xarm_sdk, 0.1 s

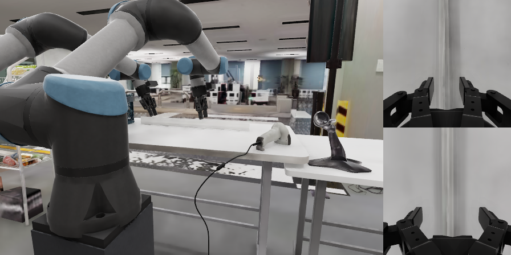R 829 -213 61, -1 -18 -98, -100 1 1, 76. L 829 77 70, -1 -42 -91, -100 1 0, 35. Camera -298 -522 225, 93 31 -19, 31 -95 0
right.set_servo_cartesian([829.3, -212.8, 61.4, 179.3, -10.2, -90.3])
right.set_gripper_position(758)
left.set_servo_cartesian([828.7, 76.8, 69.6, 179.8, -24.8, -90.2])
left.set_gripper_position(354)

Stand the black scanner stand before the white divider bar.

right.set_servo_cartesian([830.4, -212.9, 84.6, 179.8, -10.3, -90.4])
right.set_gripper_position(850)
left.set_servo_cartesian([829.6, 76.6, 90.3, 180.3, -24.9, -90.4])
left.set_gripper_position(356)
